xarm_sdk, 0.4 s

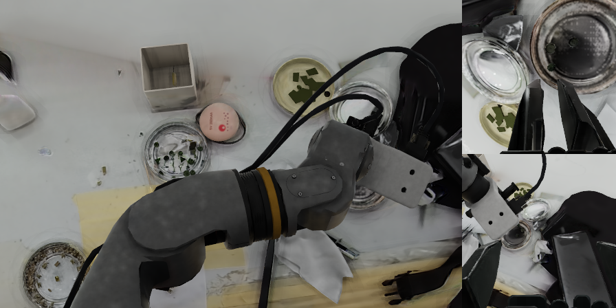R 167 -276 188, 75 33 -57, 39 -92 -3, 82. L 263 -152 36, 23 -28 -93, -79 50 -35, 13. Camera 97 14 711, 26 -3 -96, -13 -99 0
right.set_servo_cartesian([166.5, -275.8, 187.9, -176.7, -55.0, 20.0])
right.set_gripper_position(850)
left.set_servo_cartesian([263.4, -151.6, 36.0, -159.7, -6.0, -124.7])
left.set_gripper_position(130)

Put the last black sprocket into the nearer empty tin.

right.set_servo_cartesian([166.5, -275.8, 188.0, -176.8, -55.0, 20.2])
left.set_servo_cartesian([266.4, -100.4, 59.0, -163.0, -11.4, -114.4])
left.set_gripper_position(118)
